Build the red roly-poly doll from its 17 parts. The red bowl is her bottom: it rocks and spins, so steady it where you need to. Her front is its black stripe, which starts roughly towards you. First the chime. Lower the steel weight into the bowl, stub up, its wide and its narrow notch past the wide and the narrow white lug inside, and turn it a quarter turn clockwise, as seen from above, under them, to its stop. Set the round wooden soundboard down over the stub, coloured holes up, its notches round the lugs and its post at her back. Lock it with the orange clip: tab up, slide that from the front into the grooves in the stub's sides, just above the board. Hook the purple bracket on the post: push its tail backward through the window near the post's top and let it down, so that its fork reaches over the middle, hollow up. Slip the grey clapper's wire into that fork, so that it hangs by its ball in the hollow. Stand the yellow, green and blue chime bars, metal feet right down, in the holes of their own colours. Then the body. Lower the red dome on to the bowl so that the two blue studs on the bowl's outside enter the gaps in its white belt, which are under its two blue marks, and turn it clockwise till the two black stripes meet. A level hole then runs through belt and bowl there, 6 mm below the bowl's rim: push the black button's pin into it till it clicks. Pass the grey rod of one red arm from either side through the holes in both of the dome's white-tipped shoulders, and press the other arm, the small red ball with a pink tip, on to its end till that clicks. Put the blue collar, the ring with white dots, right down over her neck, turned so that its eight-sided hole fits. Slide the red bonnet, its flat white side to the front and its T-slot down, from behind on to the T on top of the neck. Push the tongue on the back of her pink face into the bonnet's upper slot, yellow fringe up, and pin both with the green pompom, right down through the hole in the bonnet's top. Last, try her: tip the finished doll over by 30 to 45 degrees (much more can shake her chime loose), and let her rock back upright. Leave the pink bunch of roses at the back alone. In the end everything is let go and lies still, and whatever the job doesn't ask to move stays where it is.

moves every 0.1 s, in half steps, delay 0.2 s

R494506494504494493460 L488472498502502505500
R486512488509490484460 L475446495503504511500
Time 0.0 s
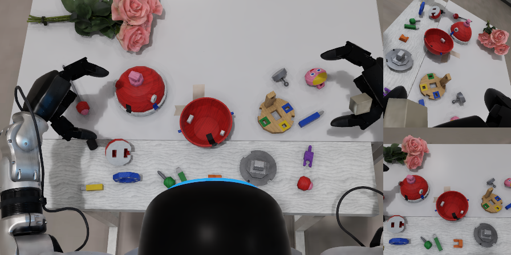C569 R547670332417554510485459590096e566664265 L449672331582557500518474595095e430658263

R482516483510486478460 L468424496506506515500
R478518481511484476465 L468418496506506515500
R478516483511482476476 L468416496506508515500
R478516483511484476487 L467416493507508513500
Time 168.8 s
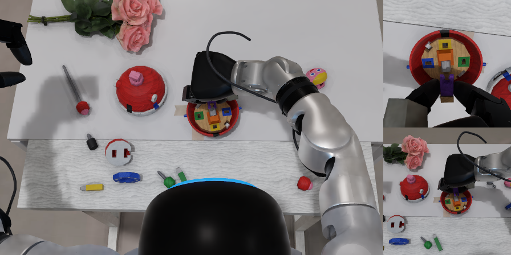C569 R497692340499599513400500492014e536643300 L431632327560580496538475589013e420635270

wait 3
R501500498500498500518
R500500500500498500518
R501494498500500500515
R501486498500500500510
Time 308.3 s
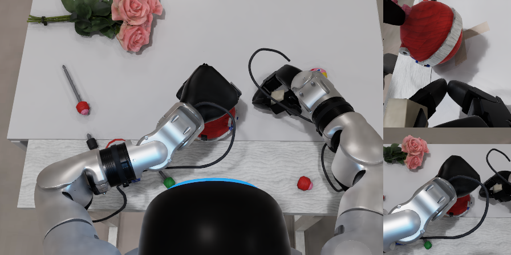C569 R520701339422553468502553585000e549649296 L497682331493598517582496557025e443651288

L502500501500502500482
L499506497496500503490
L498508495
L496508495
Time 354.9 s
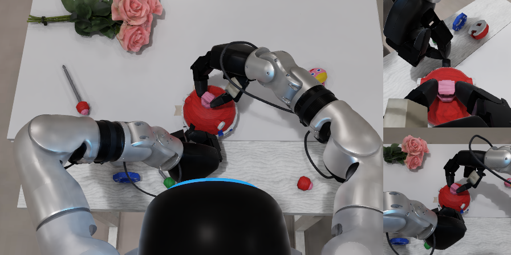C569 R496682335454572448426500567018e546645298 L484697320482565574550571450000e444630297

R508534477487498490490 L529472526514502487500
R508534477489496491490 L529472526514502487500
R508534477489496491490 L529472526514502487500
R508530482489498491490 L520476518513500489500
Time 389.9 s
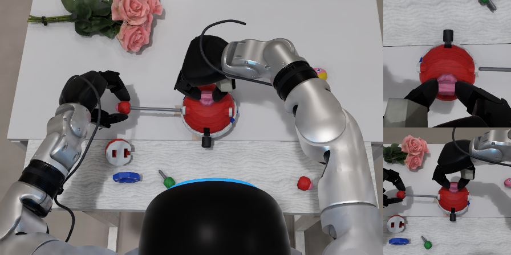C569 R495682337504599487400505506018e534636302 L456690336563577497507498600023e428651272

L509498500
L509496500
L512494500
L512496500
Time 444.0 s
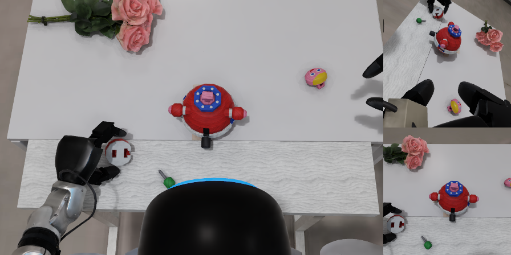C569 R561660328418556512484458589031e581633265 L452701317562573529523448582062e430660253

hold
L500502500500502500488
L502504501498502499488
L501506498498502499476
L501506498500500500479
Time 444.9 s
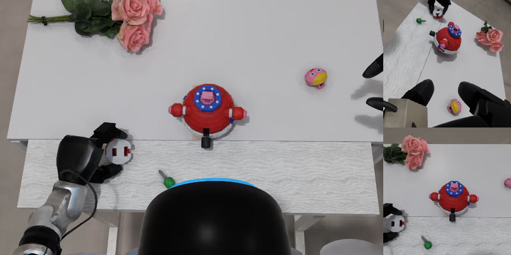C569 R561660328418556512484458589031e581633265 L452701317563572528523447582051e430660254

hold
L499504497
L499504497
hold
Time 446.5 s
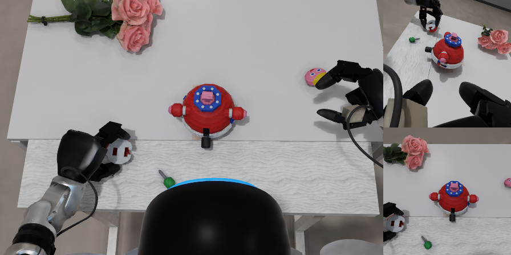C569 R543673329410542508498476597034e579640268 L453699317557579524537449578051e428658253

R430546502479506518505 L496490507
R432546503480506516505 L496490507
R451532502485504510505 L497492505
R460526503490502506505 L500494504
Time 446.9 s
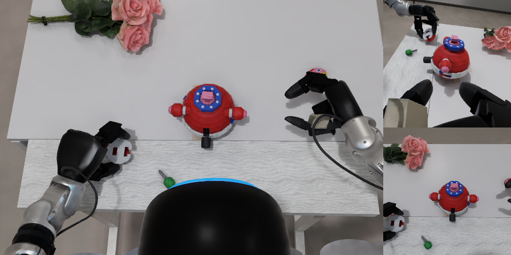C569 R530681330406532508505490599034e576647272 L453699317556579525537449577051e428658253

R462520502494500503505 L501496503
R458518502495500504505
R465514501
R470510500497500501500
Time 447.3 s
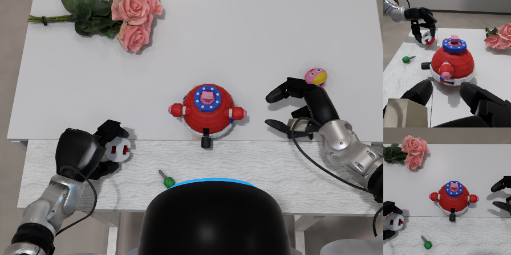C569 R523686330404528508508496600034e572652274 L452698317556578526537448577051e428658253

R475508500
R478508499497498501500
R476506498
R478506499498498503500
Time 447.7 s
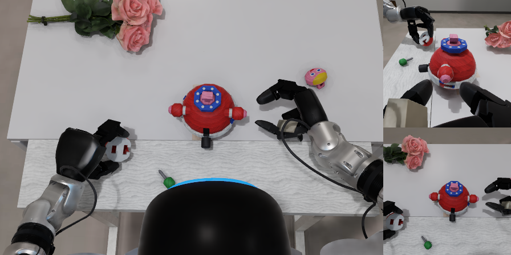C569 R519688331404528509509499600034e570654276 L452698317557578526537448577051e428658253

R476506498
R482504499
R488502498
R490500497
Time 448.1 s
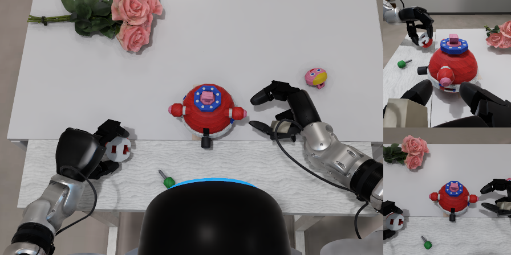C569 R517689331404526509510500600034e568656276 L452698317557578526537448577051e428658253

R490498497
R490498497
R490498497
R494498499
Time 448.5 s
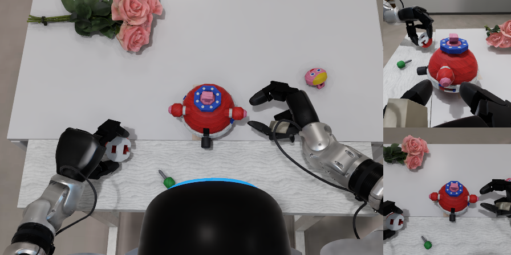C569 R516689331404526509510500600034e568656277 L452698317557578526537448577051e428658254

R495498497
hold
hold
hold
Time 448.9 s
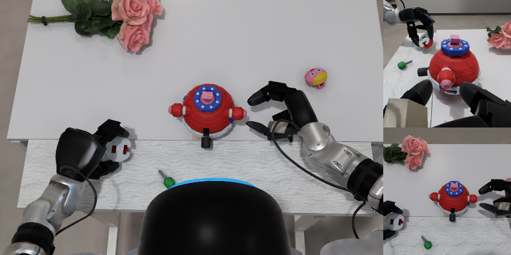C569 R515689331404526508509500600034e568656277 L452698317557578526537448577051e428658254

hold
L512486507505508507490
L526472515509514517490
L541458521513520526490
L550452526516524529490
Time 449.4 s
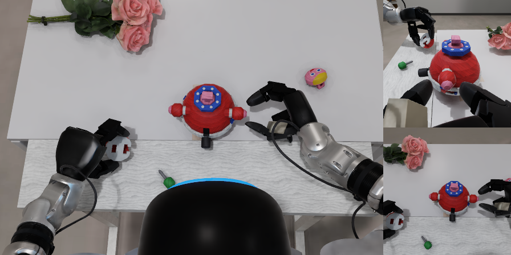C569 R515689331404526508509500600034e568656277 L453697318555579526540448575051e427657254

L552446529515524531490
L555446528515526531490
L558450528515526531490
L560450529515526531490
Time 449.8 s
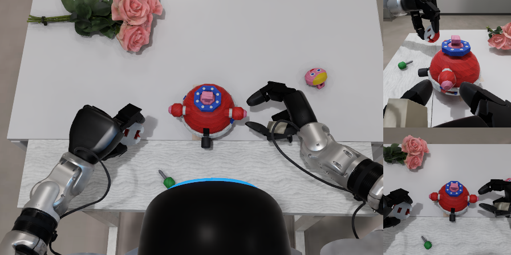C569 R515689331404526508509500600034e568656277 L461688323545586526559450564051e426655257

L563454531515524531490
L564454529515524531490
L566460530515524531490
L568462531515524531490
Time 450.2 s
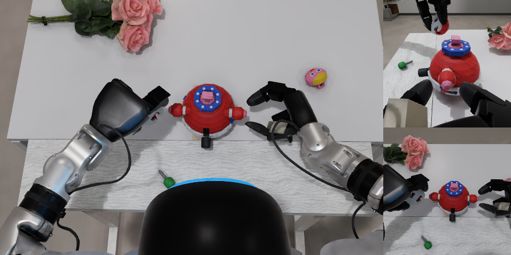C569 R515689331404526508509500600034e568656277 L471679329532590528577458548051e427654265

L547480519509516521490
L545486518508518523490
L551484524509520525490
L563480531513524530490
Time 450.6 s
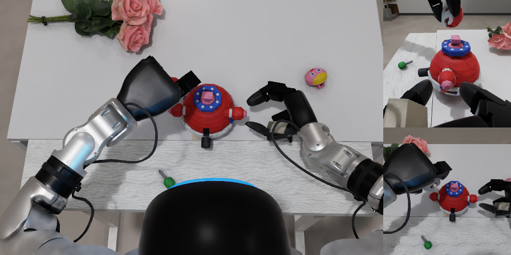C569 R515689331404526508509500600034e568656277 L481673334521592532588468534051e431652276

L554492526513522530490
L532502516508516523490
L529508514508516523490
L530508512511518522490
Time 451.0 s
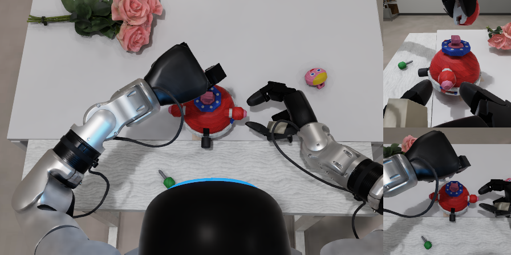C569 R515689331404526508509500600034e568656277 L490670338511592537596480520051e436650284

L528504511510516519490
L521508507511516518490
L518510505511516518490
L519510504511516518490
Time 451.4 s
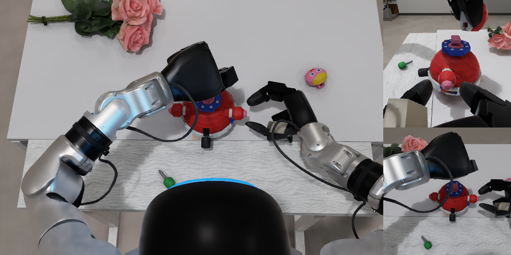C569 R515689331404526508509500600034e568656277 L494672340503591541599492511051e440648289

L514506503508512514490
L511504501509512512490
L509506500510514515490
L512506500512516516490
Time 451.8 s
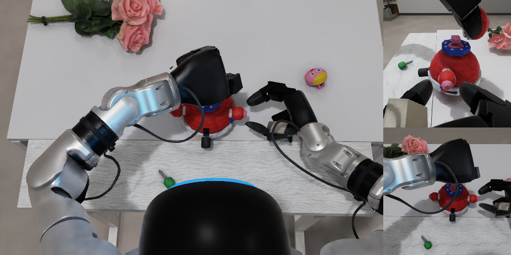C569 R515689331404526508509500600034e568656277 L496675340497589545600502502051e442647291

L509504500508512514490
L508498502506508506490
L510494503
L510492503
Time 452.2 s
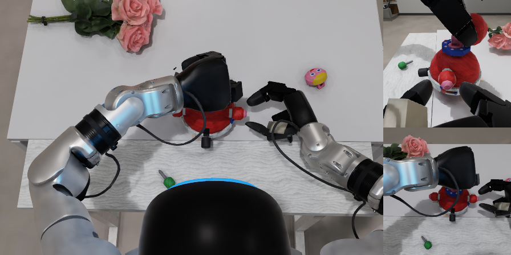C569 R515689331404526508509500600034e568656277 L496677340493587549599511496051e443646291

L510492503
L508490502
L505492503
L503494502
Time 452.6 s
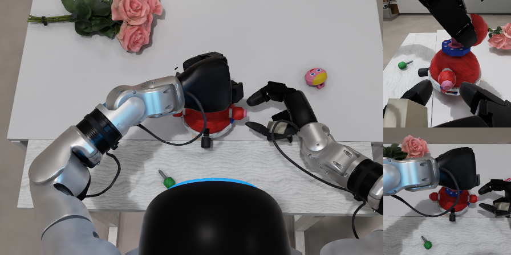C569 R515689331404526508509500600034e568656277 L496677340493587549599511494051e443646292

L503496502
L502496501
hold
hold
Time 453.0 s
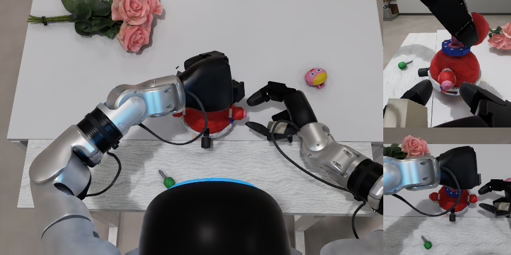C569 R515689331404526508509500600034e568656277 L497677340494586550599511494051e443646292

hold
R492502502
R485504503
R482506504
R485506506
R485504506
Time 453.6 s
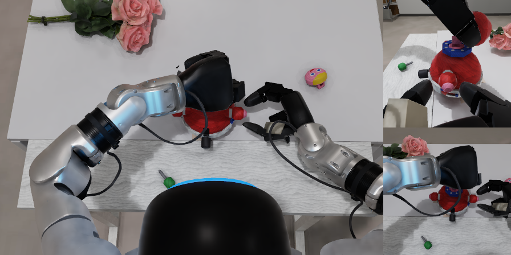C569 R514690330404526508508500600034e567657277 L497676340494586550599511494051e443646292

R484504505
R485504503
R489502503
R495500504
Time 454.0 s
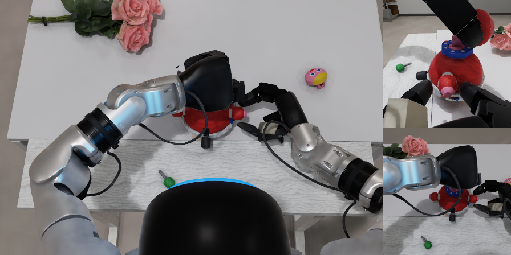C569 R511691331404526508509500600034e565658278 L497676340494586550599511494051e443646292

R498500503500500500492
R498500503500500500492
R498498503500500500466
R496498503502498501468
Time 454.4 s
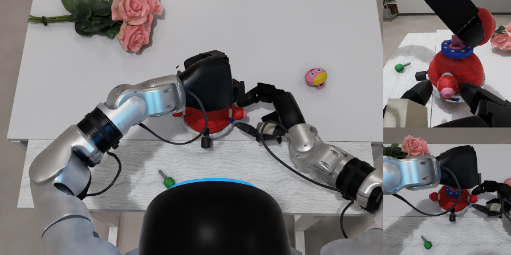C569 R511691331404526508509500600034e565658278 L497676340494586550599511494051e443646292

R499498502500498500479
R500498500500500500479
R498498499500500500479
hold
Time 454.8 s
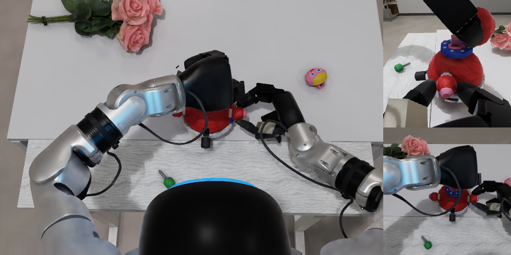C569 R510691331404526508508500600025e565658278 L497676340494586550599511494051e443646292

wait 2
L501502498502500501490
L500506496503502502490
L500508496
L499512493503504502490
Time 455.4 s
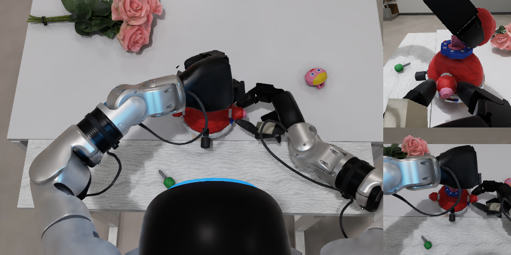C569 R510691331404526508508500600025e565658279 L497676340494586551599511494051e443646292

L501510494
L501508494
L501504494
L500504491
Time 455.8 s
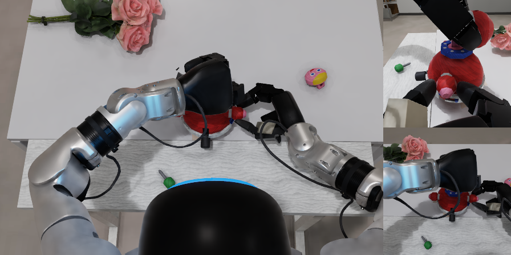C569 R510691331404526508508500600025e565658279 L497677340494585553599512493051e443646291

L499504490
L498504492
L499504493
L499506493499498502490
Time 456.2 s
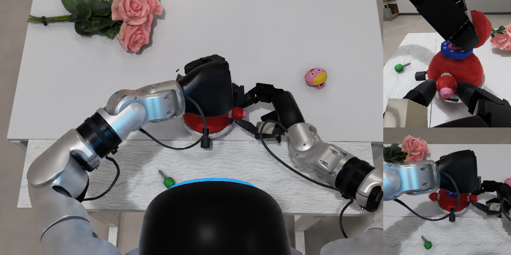C569 R510691331404526508508500600025e565658279 L497677339494585553599512493051e442646291

L500506491499502502490
L500504491499504502490
L500504491
L501504489
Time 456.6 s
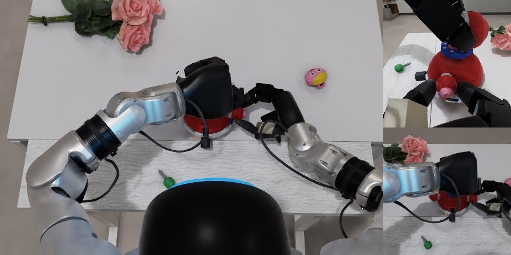C569 R510691331404526508508500600025e565658279 L496677338493584553599512493051e442647290

L502504488497498501490
L500504488497494501490
L500504488
L501502487
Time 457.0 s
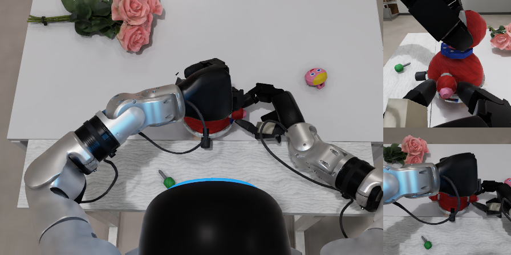C569 R510691331404526508508500600025e565658279 L496677337492584553599513493051e441647290

L501502487498502499490
L502504488498506499490
L503504486
L502504485497502498490
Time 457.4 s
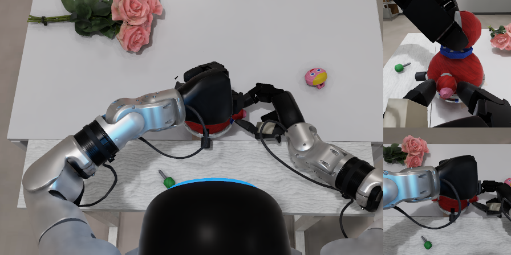C569 R510691331404526508508500600025e565658279 L496677335492584554599513495051e440647289

L503504483
L503504483
L505504491
L505504498
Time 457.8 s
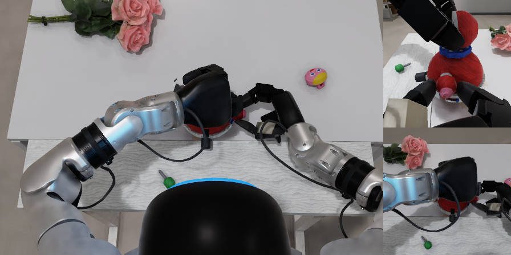C569 R510691331404526508508500600025e565658279 L496677334492584554599513494051e439648288

L504504500
L504504497
L505504496
L505504496
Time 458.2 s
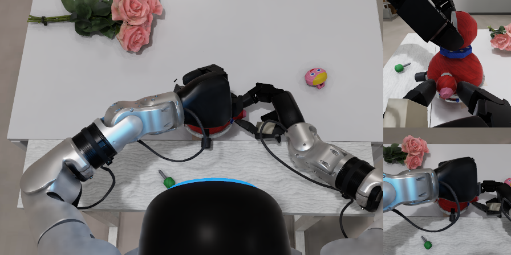C569 R510691331404526508508500600025e565658279 L496677334492584554599513494051e439648288

L505504496
L505504496
L505502496
L503502495
L503502495
L503502495
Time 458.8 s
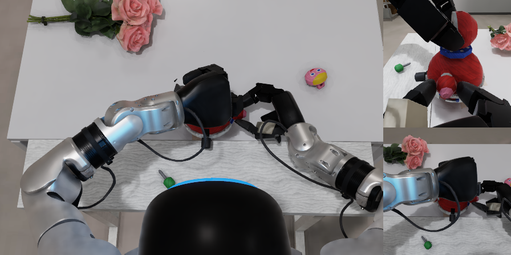C569 R510691331404526508508500600025e565658279 L496677334492584553599513494051e440648288

L502502497
L502502497
L502502497
L502502497
L502502497
L500500500
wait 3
L497498501500498500490
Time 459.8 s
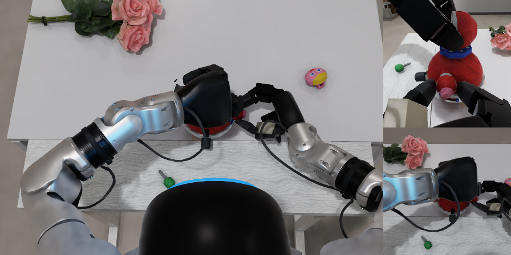C569 R510691331404526508508500600025e565658278 L496677334493585553599512494051e439648288

L496496500502496501490
L497496498
L497498498502494501490
L496498500503496499490
L496498500503500499490
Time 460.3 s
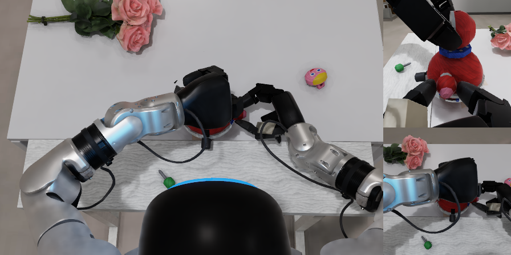C569 R510691331404526508508500600025e565658278 L496677333492585553599513494051e439648288

L497498498
L497498498502498501490
L497498498
L497498498
